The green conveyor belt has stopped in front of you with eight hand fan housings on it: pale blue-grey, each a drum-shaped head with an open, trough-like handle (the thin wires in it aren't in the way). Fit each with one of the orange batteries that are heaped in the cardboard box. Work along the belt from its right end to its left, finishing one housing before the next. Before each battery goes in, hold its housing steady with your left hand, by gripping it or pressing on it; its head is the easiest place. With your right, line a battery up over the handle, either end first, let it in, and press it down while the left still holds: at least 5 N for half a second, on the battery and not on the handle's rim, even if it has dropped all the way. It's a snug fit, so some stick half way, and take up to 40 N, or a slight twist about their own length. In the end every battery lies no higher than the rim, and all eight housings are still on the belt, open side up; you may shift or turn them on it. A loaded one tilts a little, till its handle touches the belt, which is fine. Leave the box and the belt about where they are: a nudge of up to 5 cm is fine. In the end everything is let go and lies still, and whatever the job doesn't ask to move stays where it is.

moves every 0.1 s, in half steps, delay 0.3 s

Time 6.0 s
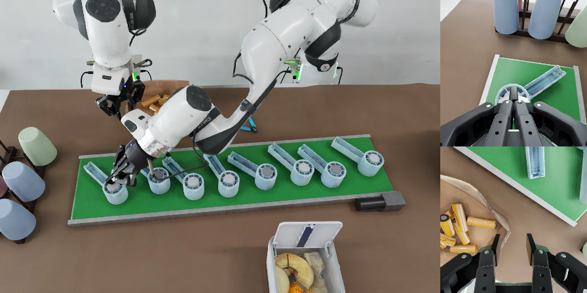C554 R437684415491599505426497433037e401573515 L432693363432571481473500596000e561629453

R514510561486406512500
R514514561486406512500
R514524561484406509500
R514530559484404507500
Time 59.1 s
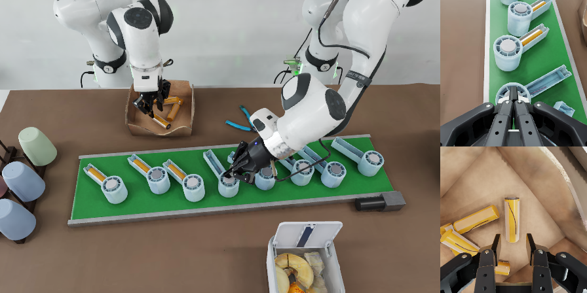C554 R453707437500600501435500424037e399573518 L510693369439580499497499600000e610596460

L494504496
L494504494
L494504494
L494504494
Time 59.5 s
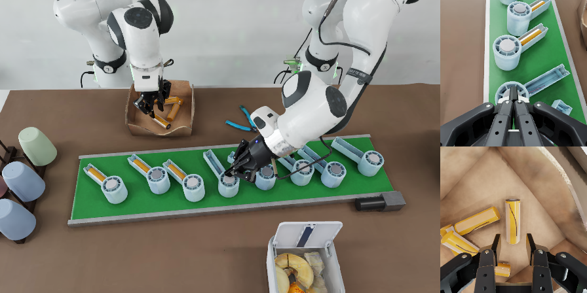C554 R454707437500600501435500424037e399573517 L510693370440580499497500600000e610595461

L494504494
L494504494
L494502494
L496500494
L496498492
L496496492
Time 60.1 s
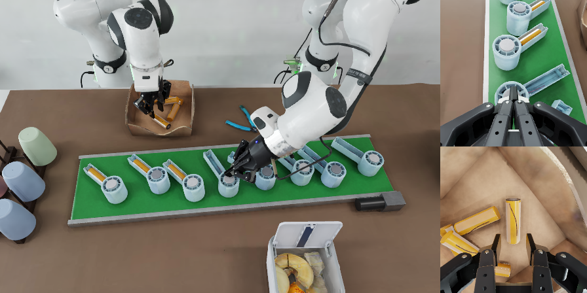C554 R454707438500600501435500424037e399573517 L510693370440580499497499600000e610595461

L496496494
L496498496
hold
hold
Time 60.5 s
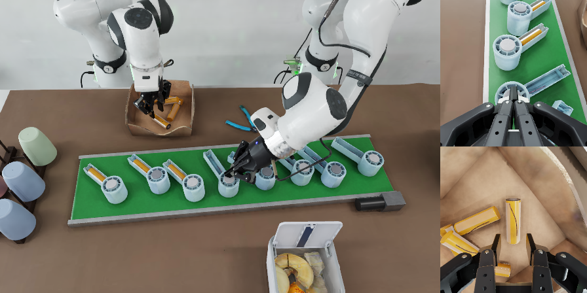C554 R454707438500600501435500424037e399573517 L510693369439580499497499600000e610596460

hold
hold
hold
hold
